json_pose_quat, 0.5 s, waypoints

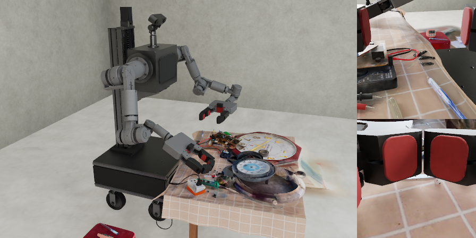R 566 -328 25, 90 -19 -39, -20 -98 1, 1. L 395 162 124, -14 -99 -8, -99 15 -5, 106. Base. Camera 956 -1795 861, -35 87 -34, 93 37 0
{"right": {"position": [0.566, -0.328, 0.025], "rotation": [0.060, 0.830, -0.079, 0.548], "gripper": 0.001}, "left": {"position": [0.395, 0.162, 0.124], "rotation": [0.503, 0.466, -0.566, 0.456], "gripper": 0.106}, "base": [0.000, 0.000, 0.000]}

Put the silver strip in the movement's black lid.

{"right": {"position": [0.565, -0.319, 0.015], "rotation": [0.057, 0.829, -0.081, 0.550], "gripper": 0.000}, "left": {"position": [0.395, 0.162, 0.123], "rotation": [0.503, 0.466, -0.567, 0.456]}}
